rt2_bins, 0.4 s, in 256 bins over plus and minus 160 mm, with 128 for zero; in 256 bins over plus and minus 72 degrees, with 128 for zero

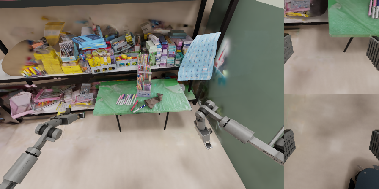R 461 -377 145, 9 -36 -93, -97 -22 0, 81. L 613 443 230, 75 0 -66, 1 -100 2, 81. Base. Camera 60 0 957, 71 1 -71, 0 -100 -1

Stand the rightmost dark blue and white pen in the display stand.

0 128 128 128 128 128 128 0 128 128 128 128 128 128 0 142 136 131
